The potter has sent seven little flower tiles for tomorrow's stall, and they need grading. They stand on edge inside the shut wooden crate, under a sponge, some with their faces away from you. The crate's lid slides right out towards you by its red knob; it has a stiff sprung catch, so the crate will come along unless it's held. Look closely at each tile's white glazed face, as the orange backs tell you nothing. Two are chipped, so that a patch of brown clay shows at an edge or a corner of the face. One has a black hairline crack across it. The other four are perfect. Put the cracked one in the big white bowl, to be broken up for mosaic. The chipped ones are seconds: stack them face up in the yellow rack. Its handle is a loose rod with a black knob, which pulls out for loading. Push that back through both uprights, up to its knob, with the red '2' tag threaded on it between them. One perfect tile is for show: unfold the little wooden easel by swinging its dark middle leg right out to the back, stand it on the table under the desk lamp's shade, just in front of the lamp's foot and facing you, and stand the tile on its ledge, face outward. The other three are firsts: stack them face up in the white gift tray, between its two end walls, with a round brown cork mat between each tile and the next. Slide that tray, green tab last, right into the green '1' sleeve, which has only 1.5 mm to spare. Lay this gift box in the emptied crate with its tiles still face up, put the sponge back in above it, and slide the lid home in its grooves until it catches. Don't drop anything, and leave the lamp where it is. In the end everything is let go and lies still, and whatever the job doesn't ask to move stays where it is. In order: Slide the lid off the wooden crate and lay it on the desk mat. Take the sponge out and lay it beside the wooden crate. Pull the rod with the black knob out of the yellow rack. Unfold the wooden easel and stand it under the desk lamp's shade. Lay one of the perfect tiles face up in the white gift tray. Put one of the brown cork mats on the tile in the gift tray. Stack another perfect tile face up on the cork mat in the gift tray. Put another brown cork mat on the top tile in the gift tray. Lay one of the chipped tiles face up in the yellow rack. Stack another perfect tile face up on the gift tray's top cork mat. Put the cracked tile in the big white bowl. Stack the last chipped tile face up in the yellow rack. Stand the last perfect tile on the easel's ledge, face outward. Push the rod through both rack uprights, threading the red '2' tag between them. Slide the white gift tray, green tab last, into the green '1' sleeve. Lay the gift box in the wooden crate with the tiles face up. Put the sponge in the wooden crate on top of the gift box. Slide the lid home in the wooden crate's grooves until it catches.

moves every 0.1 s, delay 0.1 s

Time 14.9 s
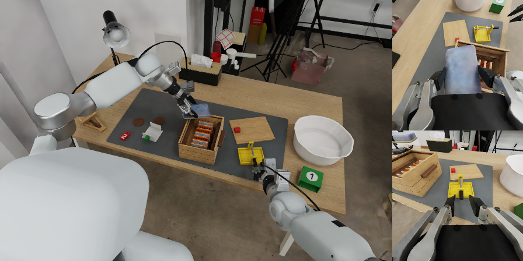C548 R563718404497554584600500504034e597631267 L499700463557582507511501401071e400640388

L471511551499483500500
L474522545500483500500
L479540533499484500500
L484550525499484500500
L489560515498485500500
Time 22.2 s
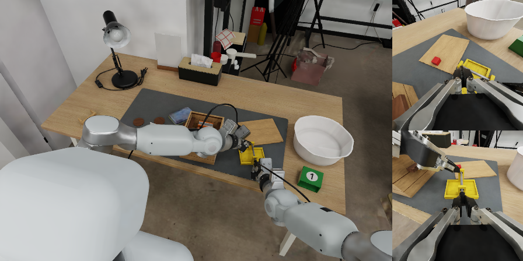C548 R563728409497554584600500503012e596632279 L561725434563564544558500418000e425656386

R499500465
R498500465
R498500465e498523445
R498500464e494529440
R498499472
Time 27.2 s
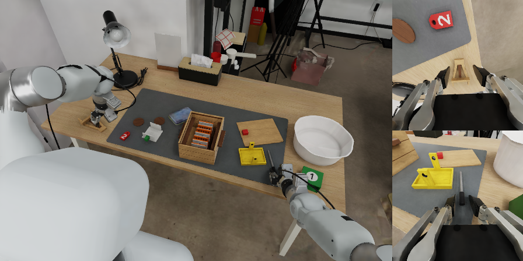C548 R584738409496558582600500505034e597636277 L392723463473594520440499420054e399599376

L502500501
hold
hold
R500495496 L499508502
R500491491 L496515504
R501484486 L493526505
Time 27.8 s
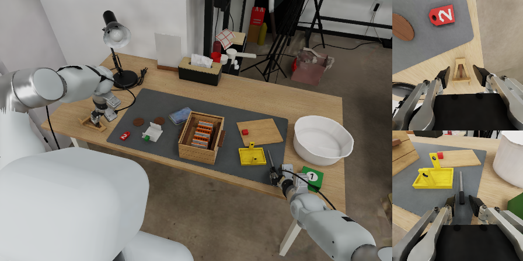C548 R584736408497558581600500505034e597637274 L392725464473594520440500420054e398602378

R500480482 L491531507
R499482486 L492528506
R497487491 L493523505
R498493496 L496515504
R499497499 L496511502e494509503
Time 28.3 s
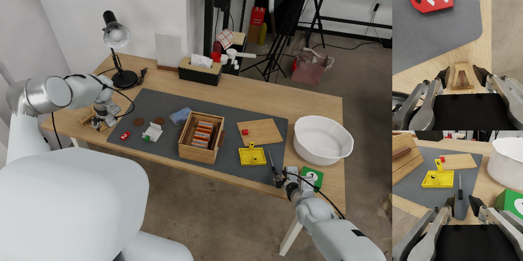C548 R585730401497558582600500504034e597638263 L389737467473594520440500420054e398610382

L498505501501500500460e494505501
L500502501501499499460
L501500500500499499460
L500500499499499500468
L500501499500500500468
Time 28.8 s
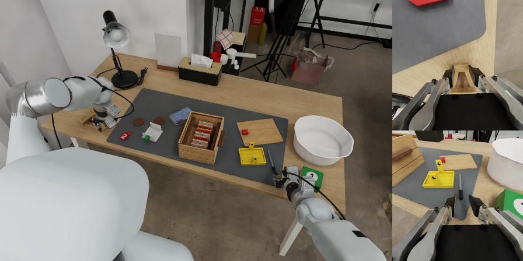C548 R584729401496558582600500504034e597638262 L388738468473594520440500420034e397612382

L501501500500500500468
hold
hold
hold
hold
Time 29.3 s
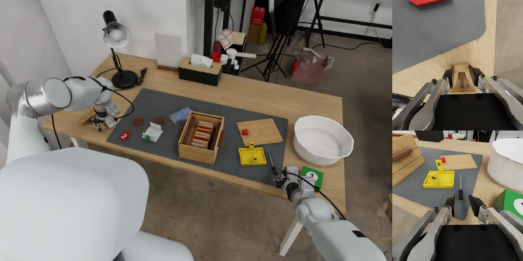C548 R584729401496558582600500505034e597638262 L388738468473594520440500420034e397611382

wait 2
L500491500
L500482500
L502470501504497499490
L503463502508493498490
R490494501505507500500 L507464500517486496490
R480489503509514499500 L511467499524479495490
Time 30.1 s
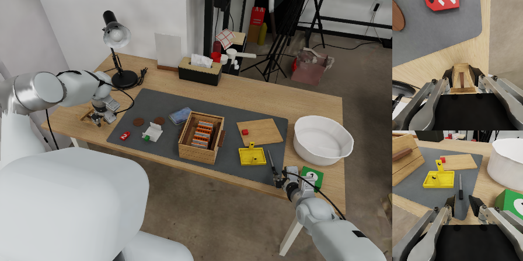C548 R586728402502555584600498499034e597638266 L390726469473591530450513414034e394603377

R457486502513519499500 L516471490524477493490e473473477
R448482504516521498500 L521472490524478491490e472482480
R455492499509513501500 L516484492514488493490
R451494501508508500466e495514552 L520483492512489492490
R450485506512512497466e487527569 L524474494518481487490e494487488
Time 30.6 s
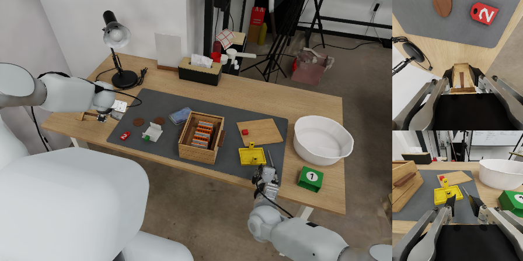C548 R570719404532534588594497467023e595641286 L397715466469580551484548414034e385593369

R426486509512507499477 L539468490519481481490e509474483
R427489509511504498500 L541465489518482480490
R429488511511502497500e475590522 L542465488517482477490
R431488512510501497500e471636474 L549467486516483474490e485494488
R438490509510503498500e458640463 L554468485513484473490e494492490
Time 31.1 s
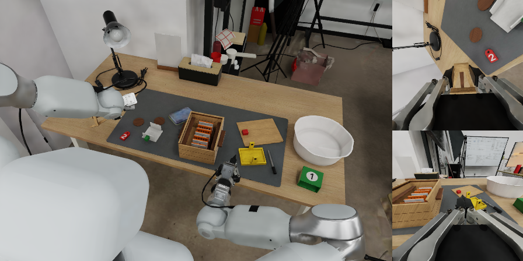C548 R535710411537512592593498463000e582665310 L419700461479572566539568438034e383587364

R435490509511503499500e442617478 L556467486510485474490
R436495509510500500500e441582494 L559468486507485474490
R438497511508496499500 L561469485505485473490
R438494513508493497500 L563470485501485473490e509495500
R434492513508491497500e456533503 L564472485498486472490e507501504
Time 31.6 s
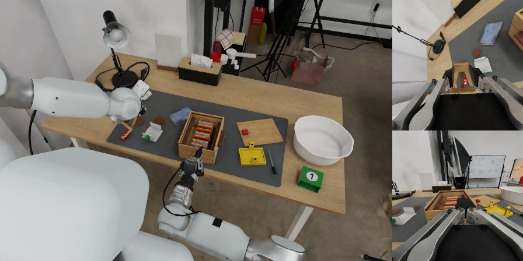C548 R501703417532493594595501468000e560704307 L448687453494573568582542462034e383586363

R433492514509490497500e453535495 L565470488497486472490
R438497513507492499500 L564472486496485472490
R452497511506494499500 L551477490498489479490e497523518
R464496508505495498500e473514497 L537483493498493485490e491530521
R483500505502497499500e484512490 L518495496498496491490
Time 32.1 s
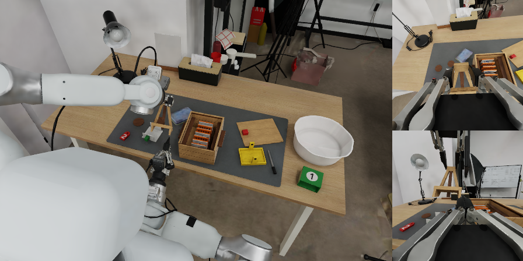C548 R472697422516477596599500483000e544714311 L475675447509576564598503482034e385589366

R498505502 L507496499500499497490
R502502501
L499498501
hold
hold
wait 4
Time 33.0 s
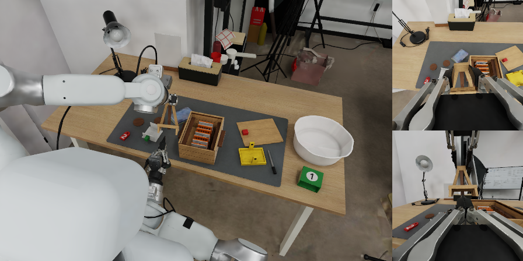C548 R471698423517478596599500483000e540716309 L476674446511576564599500483034e384593369

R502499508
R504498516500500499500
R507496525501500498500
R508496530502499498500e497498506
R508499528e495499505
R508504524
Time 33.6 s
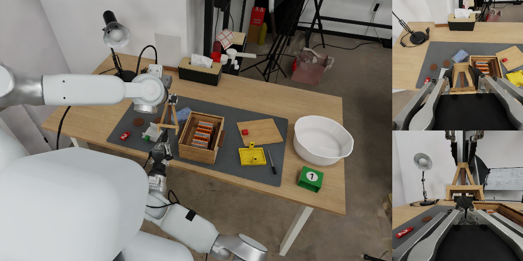C548 R474698434515477596599499485000e540715312 L476674446511576564599500483034e384593369

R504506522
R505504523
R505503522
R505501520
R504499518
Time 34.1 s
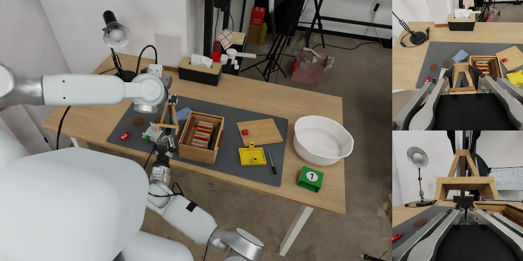C548 R475701445515477596599499485000e537713316 L476674447511576564599500483034e384593369

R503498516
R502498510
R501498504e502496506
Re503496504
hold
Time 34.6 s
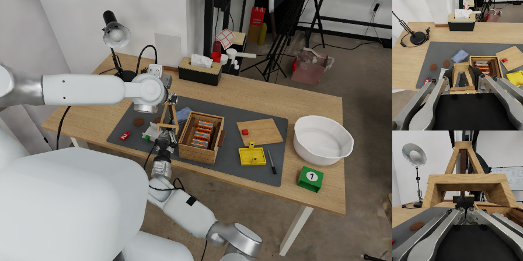C548 R476700449515477596599499484000e536712318 L476674447511576564599500483034e384593369

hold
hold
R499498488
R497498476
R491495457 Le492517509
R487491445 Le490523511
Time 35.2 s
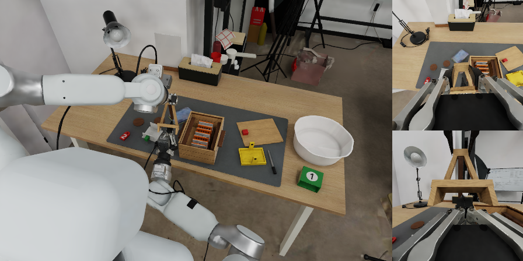C548 R476699440516476596599498483000e541712314 L476673447510575565599501483034e384595369

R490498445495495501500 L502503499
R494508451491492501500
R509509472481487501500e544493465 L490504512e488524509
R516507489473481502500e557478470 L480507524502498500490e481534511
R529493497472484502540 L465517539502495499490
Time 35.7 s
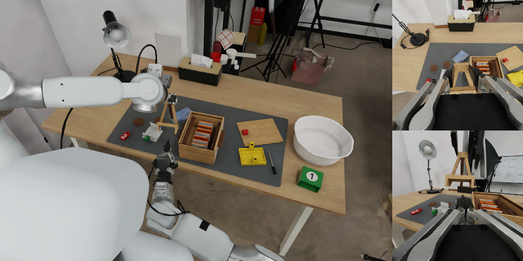C548 R477705422498505600600497503000e554711303 L473675451511575565599501483034e379603373

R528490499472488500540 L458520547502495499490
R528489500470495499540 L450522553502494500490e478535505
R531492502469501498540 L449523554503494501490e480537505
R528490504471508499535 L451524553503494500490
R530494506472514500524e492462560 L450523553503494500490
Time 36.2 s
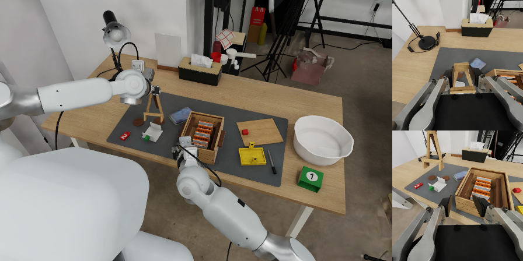C548 R491707420492560580600502508065e568693310 L454685475508571570599500489034e372616375

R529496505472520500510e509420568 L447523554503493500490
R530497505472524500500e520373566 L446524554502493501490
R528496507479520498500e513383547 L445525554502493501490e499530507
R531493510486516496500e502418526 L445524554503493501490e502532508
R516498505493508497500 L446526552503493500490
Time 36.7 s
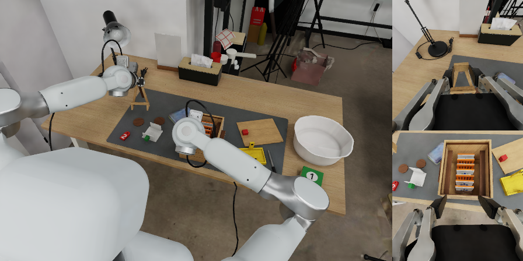C548 R502708421510588547597502476075e570659333 L432694502503567574600500496034e373626378

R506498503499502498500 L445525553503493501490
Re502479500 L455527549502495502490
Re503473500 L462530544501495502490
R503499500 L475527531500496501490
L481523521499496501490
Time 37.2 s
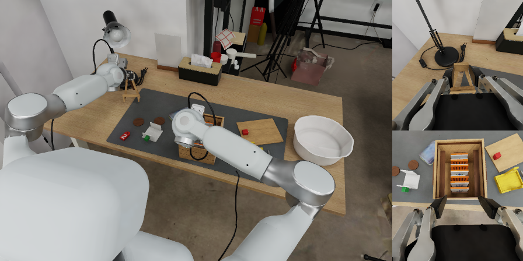C548 R504707422513588546596500473075e570646335 L419704525500563577600500500034e382635384

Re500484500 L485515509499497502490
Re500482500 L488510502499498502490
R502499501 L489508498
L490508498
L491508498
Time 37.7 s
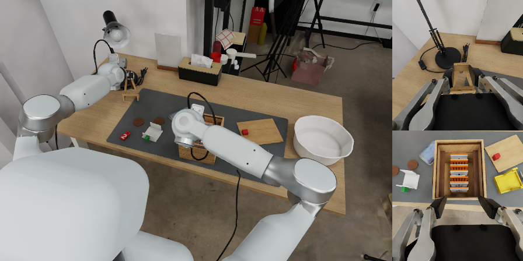C548 R504707422512588546597500474075e570644335 L417706528499563577600501501034e387638385

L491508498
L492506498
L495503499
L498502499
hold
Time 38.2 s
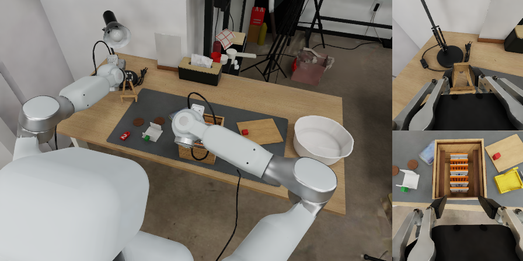C548 R504707422512588546597500474075e570643335 L415707527497564577600501503034e386639385

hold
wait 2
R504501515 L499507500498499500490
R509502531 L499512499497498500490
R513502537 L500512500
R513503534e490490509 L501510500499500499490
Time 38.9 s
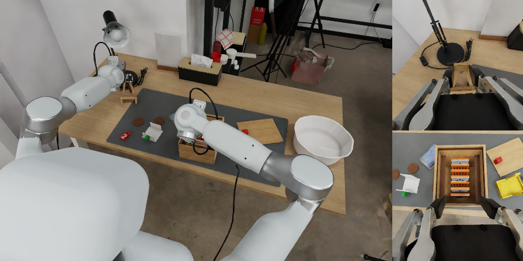C548 R506708431512588546597500474075e568642337 L414711527496566575600502504034e388640386

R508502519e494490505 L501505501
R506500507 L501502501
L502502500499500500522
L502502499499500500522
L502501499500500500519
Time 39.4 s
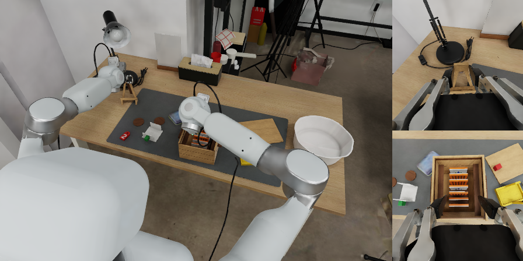C548 R508708436512588546596500473075e567640338 L414712527496567574600501504048e389641386

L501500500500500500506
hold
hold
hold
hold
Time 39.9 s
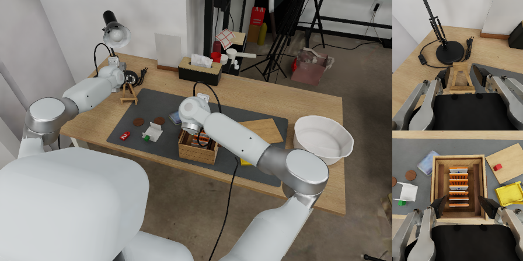C548 R508708436512588546596500474075e565640339 L415713527496567574600501504054e388641386

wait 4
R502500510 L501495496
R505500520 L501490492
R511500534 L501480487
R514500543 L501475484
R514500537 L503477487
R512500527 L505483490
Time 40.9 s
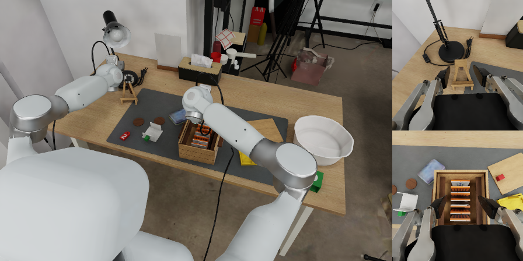C548 R511708451512588546597500475075e560640343 L414706521496567574600502504054e382636384

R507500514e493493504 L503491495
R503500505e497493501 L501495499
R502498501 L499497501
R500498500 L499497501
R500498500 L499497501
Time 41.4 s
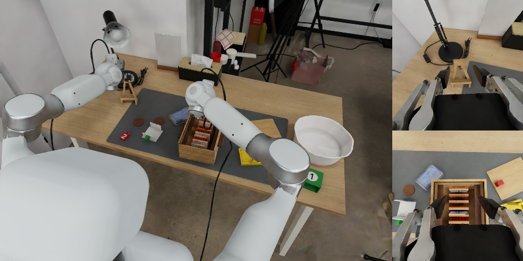C548 R513709455512588546597500474075e558639345 L415704520496567574600502504054e379634383

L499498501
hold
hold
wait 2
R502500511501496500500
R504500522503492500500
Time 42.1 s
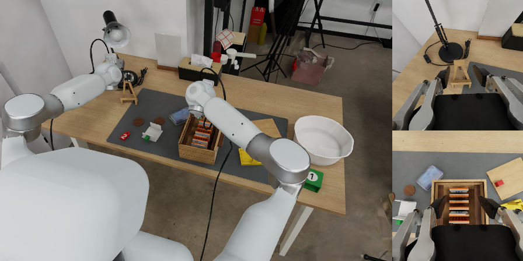C548 R512708456511588547597501477075e557638345 L415704520496567574600501504054e379634383

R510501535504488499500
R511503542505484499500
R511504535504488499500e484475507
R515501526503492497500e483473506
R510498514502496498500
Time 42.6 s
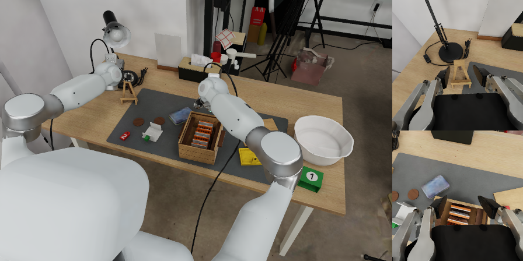C548 R514708473499584555600502500075e553634347 L415704520496567574600501504054e379634383

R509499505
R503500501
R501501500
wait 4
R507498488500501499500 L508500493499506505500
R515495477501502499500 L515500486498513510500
